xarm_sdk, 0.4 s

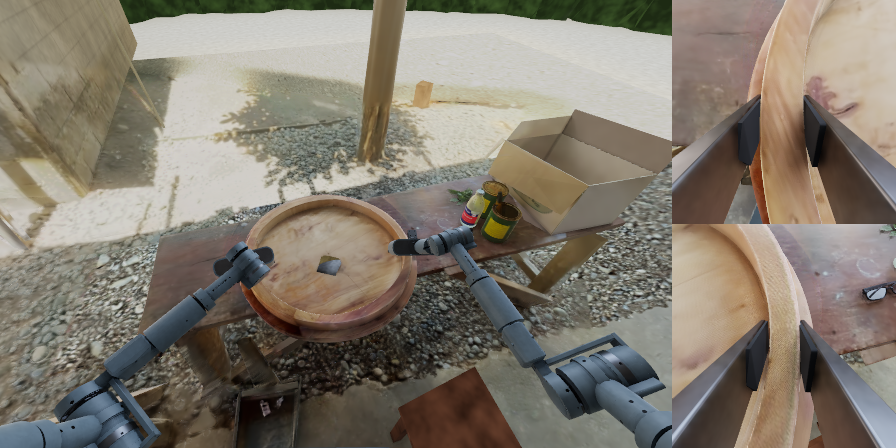R 775 -243 126, 62 1 -78, 1 -100 0, 27. L 682 276 131, 46 17 -87, 36 -93 0, 34. Base. Camera 125 1 908, 70 0 -71, 0 -100 0
right.set_servo_cartesian([774.7, -243.2, 126.1, 179.7, -38.5, 1.0])
right.set_gripper_position(258)
left.set_servo_cartesian([682.5, 276.4, 130.8, 179.8, -29.6, 21.0])
left.set_gripper_position(327)
base.move(0.0, 0.0, 0.0)

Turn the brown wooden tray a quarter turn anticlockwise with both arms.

right.set_servo_cartesian([797.5, -241.4, 125.7, 179.7, -38.6, 4.8])
right.set_gripper_position(0)
left.set_servo_cartesian([669.9, 270.8, 133.0, 180.1, -29.5, 24.8])
left.set_gripper_position(0)
